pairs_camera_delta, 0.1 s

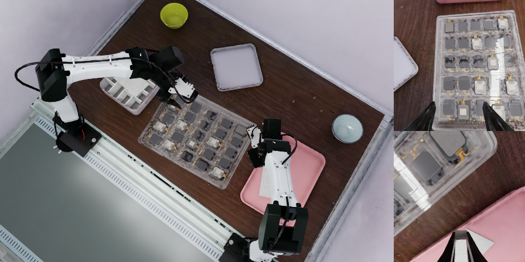R 228 90 1138, 1 16 99, 93 -37 5, 15. L -47 -113 1113, 53 48 70, -51 84 -19, 64. Camera 1175, 0 -28 -96

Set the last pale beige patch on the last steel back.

R: position x=-10 y=-30 z=-1 rotation rx=+0.4 ry=-1.1 rz=-9.1 grip=-4 | L: position x=-50 y=-7 z=-8 rotation rx=-1.5 ry=+0.3 rz=+3.0 grip=-1
